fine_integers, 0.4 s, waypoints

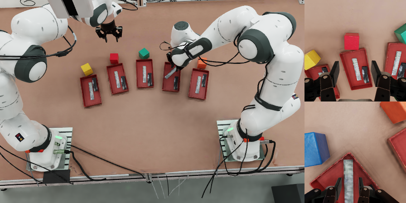R 421 -198 35, -4 0 -100, -75 -66 3, 36. L 521 164 198, 0 0 -100, -2 -100 0, 58. Camera -308 -25 1214, 40 -2 -92, -5 -100 0
42130,-19790,3549,28459,-12793,-597,3555,52128,16430,19848,-31366,275,-37,5755

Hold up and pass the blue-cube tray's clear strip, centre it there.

42858,-19743,2472,28639,-12550,-103,3602,52085,16410,19875,-31339,286,-14,5834
